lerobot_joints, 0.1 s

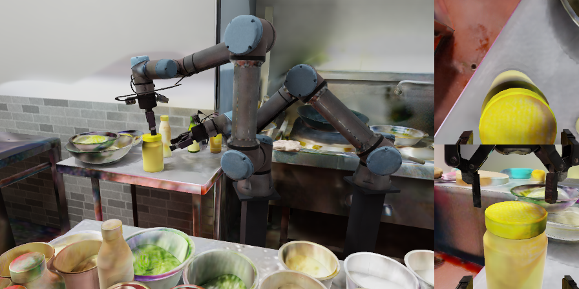R joints 152 -40 88 -202 -66 -190, 192 604 148, 3 92 -40, 100 -3 0, 87. L joints 141 -90 108 -103 -95 134, 195 675 209, 2 -13 -99, 99 13 0, 87. Camera -1080 583 539, 95 -14 -29, -14 -99 1
{"right_j1.pos": 151.6, "right_j2.pos": -40.5, "right_j3.pos": 87.8, "right_j4.pos": -201.9, "right_j5.pos": -65.7, "right_j6.pos": -190.3, "right_grip.pos": 100, "left_j1.pos": 141.4, "left_j2.pos": -90.4, "left_j3.pos": 108.0, "left_j4.pos": -102.7, "left_j5.pos": -95.2, "left_j6.pos": 134.3, "left_grip.pos": 100}

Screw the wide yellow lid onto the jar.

{"right_j1.pos": 148.5, "right_j2.pos": -50.9, "right_j3.pos": 100.8, "right_j4.pos": -204.2, "right_j5.pos": -62.8, "right_j6.pos": -191.8, "right_grip.pos": 100, "left_j1.pos": 141.4, "left_j2.pos": -92.9, "left_j3.pos": 98.4, "left_j4.pos": -91.0, "left_j5.pos": -95.3, "left_j6.pos": 134.4, "left_grip.pos": 100}
